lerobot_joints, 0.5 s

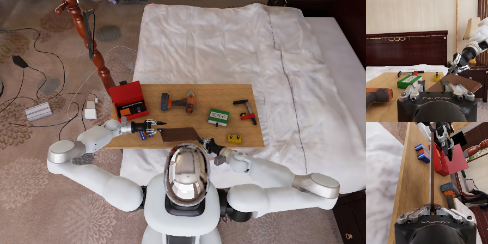R joints 3 11 -68 134 2 -12 3, 401 -59 237, 61 68 -42, 58 -2 81, 8. L joints -34 -23 98 -89 -87 -34 58, 447 133 281, 13 -99 -7, -99 -13 -1, 35. Camera -168 6 1376, 51 2 -86, 5 -100 1
{"right_j1.pos": 3.1, "right_j2.pos": 11.3, "right_j3.pos": -67.8, "right_j4.pos": 134.3, "right_j5.pos": 2.4, "right_j6.pos": -12.2, "right_j7.pos": 2.8, "right_grip.pos": 8, "left_j1.pos": -33.7, "left_j2.pos": -22.7, "left_j3.pos": 98.3, "left_j4.pos": -89.3, "left_j5.pos": -86.8, "left_j6.pos": -34.3, "left_j7.pos": 57.9, "left_grip.pos": 34}

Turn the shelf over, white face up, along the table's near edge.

{"right_j1.pos": 21.5, "right_j2.pos": 21.0, "right_j3.pos": -54.4, "right_j4.pos": 114.8, "right_j5.pos": 41.5, "right_j6.pos": -10.3, "right_j7.pos": -41.7, "right_grip.pos": 0, "left_j1.pos": -21.9, "left_j2.pos": -21.4, "left_j3.pos": 89.6, "left_j4.pos": -86.3, "left_j5.pos": -93.3, "left_j6.pos": -40.3, "left_j7.pos": 64.5, "left_grip.pos": 40}
